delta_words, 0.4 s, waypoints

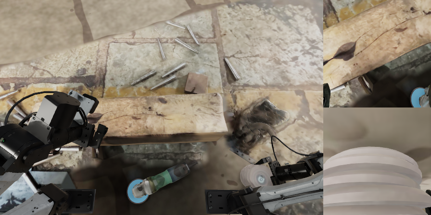R 439 890 21, -60 79 -11, 23 4 -97, 98. L -209 576 167, 19 88 44, 93 -1 -37, 98. Camera 934, 2 93 36, 100 -2 0

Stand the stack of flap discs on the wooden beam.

R left 93 up 17 away 58 tipaway 2 cw 4 tipleft 1 L right 145 down 71 near 24 tipaway 5 cw 17 tipright 5
